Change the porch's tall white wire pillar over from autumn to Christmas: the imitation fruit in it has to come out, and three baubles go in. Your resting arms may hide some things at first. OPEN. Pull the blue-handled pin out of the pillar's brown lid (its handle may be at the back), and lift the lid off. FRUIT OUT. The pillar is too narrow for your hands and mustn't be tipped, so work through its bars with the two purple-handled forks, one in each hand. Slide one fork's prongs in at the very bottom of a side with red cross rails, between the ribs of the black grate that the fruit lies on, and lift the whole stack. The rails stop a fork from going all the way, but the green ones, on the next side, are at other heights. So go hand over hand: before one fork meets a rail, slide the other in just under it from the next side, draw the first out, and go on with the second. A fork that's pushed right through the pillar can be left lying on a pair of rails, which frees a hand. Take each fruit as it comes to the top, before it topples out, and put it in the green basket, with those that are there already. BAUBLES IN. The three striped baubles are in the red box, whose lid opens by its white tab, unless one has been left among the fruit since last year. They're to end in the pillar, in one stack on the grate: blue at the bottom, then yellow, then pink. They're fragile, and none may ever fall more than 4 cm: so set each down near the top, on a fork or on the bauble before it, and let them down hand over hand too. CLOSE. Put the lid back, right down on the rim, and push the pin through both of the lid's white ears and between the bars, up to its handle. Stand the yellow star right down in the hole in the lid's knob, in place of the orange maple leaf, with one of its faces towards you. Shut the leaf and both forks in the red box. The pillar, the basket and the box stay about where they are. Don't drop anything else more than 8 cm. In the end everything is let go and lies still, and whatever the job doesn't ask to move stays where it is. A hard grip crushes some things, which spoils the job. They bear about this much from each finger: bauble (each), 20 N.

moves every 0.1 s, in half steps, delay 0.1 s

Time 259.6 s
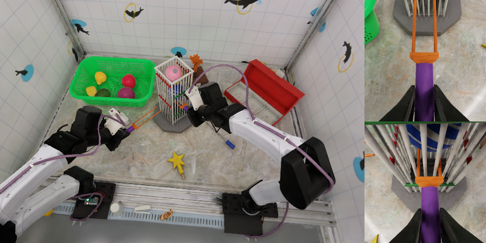C559 R513671361456574551576501565017 L451678344553568550566504425018

L520484525492504503490
L526468531497504499490
L527460528502504499490
L526460526503504498490
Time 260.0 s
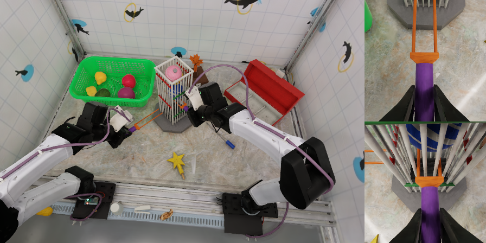C559 R513671361456574551576501565017 L453681346550575544566500425018

L518466522505504497490
L514472519
L513472518503502498490
L516470518
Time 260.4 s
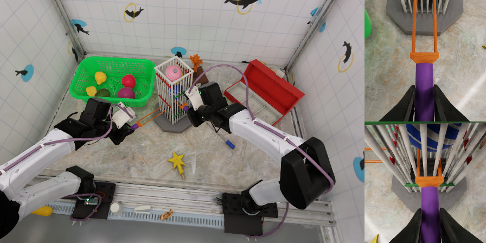C559 R513671361456574551576501565017 L455680348550575543565500424018

L517468520
L516470518503504498490
L516472518
L515474517
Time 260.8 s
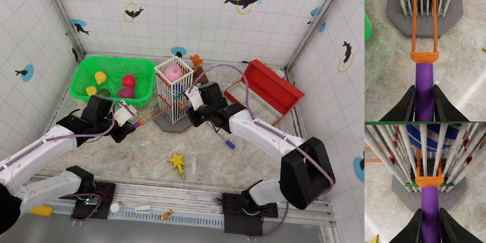C559 R513671361456574551576501565017 L456679349550576542564499423018

L513474513
L511476510
L509474511
L509474511
L509474511
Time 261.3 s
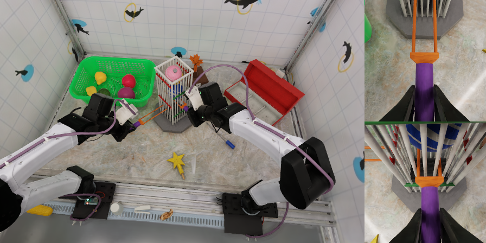C559 R513671361456574551576501565017 L457678350550576541564499423018

L508480509
L506492501
hold
hold
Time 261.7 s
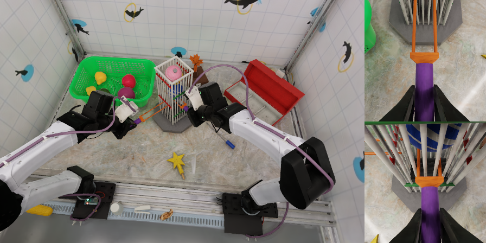C559 R513671361456574551576501565017 L458676352551574543564500423018

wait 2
L511494510503500498490
L520488521507496493490
L531490530507496493490
L536490539506494494490
L541492543505496497490
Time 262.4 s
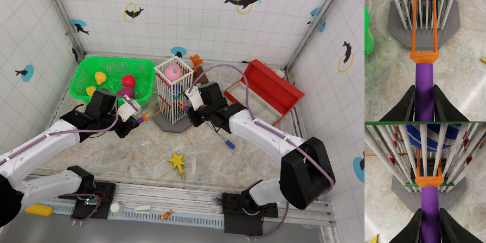C559 R513671361456574551576501565017 L461675353553573543563500422018

L543490542505496497490
L543490542505496497490
L542490540504496495490
L541492538504496495490
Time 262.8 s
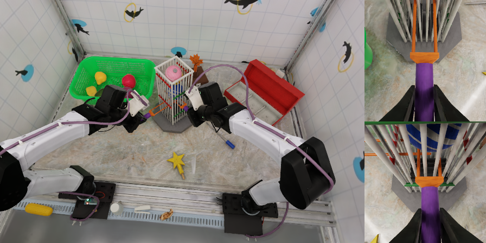C559 R513671361456574551576501565017 L468675359553573543563501422018

L541494536502498496490
R510504486499500498490 L527496523
R517506475498500497490 L515498512
R519506474 L504500502
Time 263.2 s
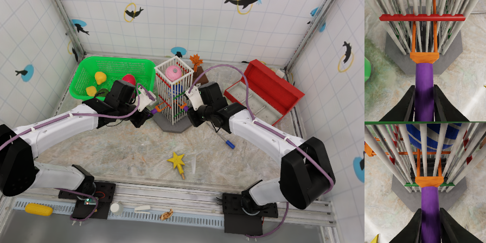C559 R513671361456574551576501565017 L473675363553573543563500422018

R525506468
R525510465
R525512465
R521512473
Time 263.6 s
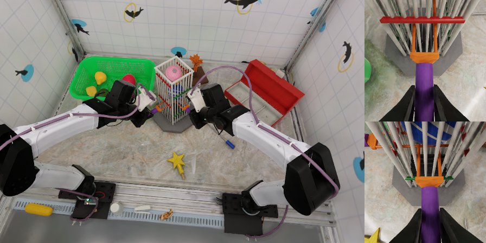C559 R515670358457574551576500565017 L473675363553572544563501422018

R517514475496498498490
R517514475 L497504499
R521514473 L496506498
R521514470 L496506498
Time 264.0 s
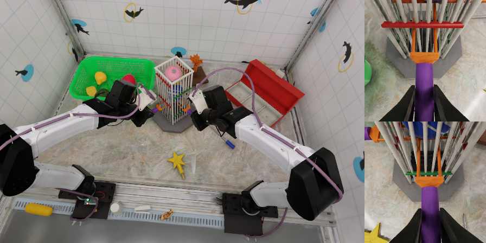C559 R516670357457575551576500565017 L474674364554571544563501422018

R521514470 L493508497
R516514476 L495508496
R512514481 L496506498
R508514486
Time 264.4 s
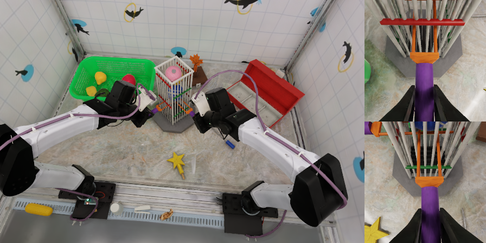C559 R518670354458575551576499565017 L474675364554572544563500423018

R508514486
R508514486
R508514486
R505512490
R501506494
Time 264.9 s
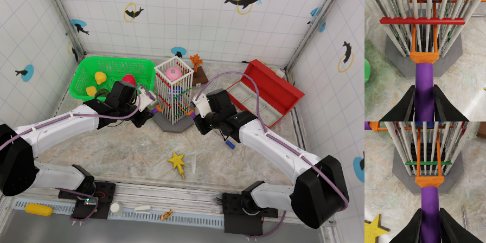C559 R519671353458575550576499565017 L474675363554572544563500423018

hold
hold
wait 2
R508502486
R520502471
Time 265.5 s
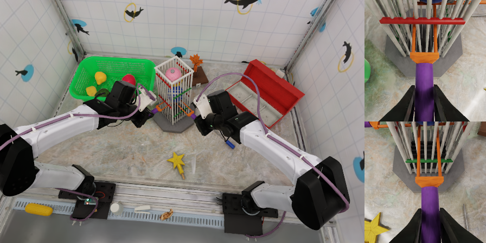C559 R520672352457575550576500565017 L473675363554572544563500423018

R528502459497498499490
R532502454
R535504450493498497490
R538508443493498497490
